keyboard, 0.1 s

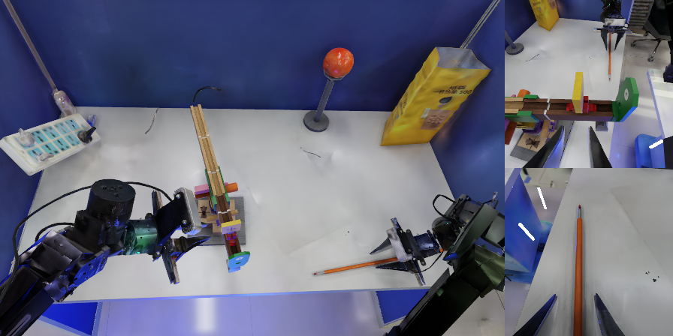R 386 816 269, -78 60 -16, -20 1 98, 32. L -42 596 241, 82 49 30, 32 3 -95, 19. Camera 853, 7 84 54, 100 -8 0

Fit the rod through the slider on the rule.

R> a6 f6 x6
